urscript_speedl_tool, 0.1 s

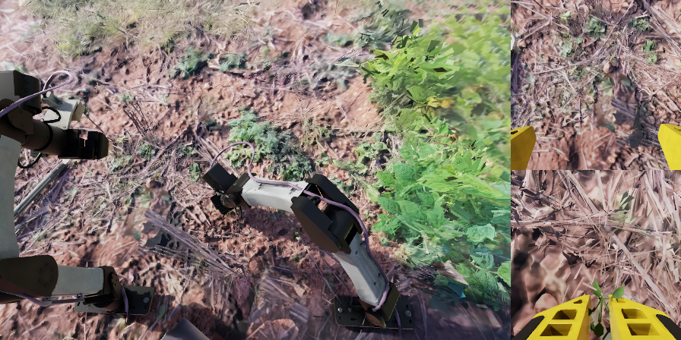R -103 842 442, -27 89 37, 81 0 59, 13. L -415 534 420, 1 88 47, 100 1 -3, 94. Camera 880, 0 83 56, 100 0 0

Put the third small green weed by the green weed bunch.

speedl(in_tool([0.001, -0.005, 0.000, 0.00, 0.03, -0.01]), a=5) # right
rq_move(255) # right
speedl(in_tool([0.000, 0.000, 0.000, 0.00, 0.00, 0.00]), a=5) # left
rq_move(0) # left
